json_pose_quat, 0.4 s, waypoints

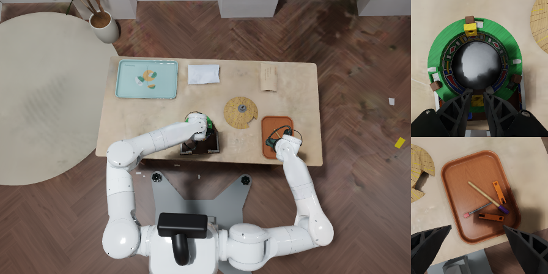R 420 -394 120, 30 -9 -95, -31 -95 0, 74. L 470 -4 98, 16 0 -99, 0 -100 0, 16. Camera 112 -71 1398, 26 2 -97, 5 -100 -1
{"right": {"position": [0.420, -0.394, 0.120], "rotation": [0.023, 0.975, -0.154, 0.155], "gripper": 0.074}, "left": {"position": [0.470, -0.004, 0.098], "rotation": [0.002, -0.997, -0.002, -0.083], "gripper": 0.016}}

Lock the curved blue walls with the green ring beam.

{"right": {"position": [0.420, -0.394, 0.119], "rotation": [0.029, 0.977, -0.145, 0.151], "gripper": 0.075}, "left": {"rotation": [0.002, -0.996, 0.000, -0.084], "gripper": 0.028}}
